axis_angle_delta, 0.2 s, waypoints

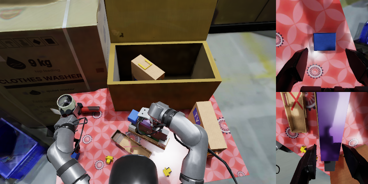R 293 -82 156, -1 -1 -100, 87 -50 0, 48. L 217 332 66, -33 8 -94, 25 97 -1, 70. Camera 3 0 899, 55 1 -83, 0 -100 0

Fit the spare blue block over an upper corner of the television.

right position: 0.0 0.0 0.0; rotation: -0.28 -0.96 0.04 0.1; gripper: 4.9
left position: -0.5 -0.1 -1.4; rotation: 0.38 0.04 0.92 0.4; gripper: 7.1
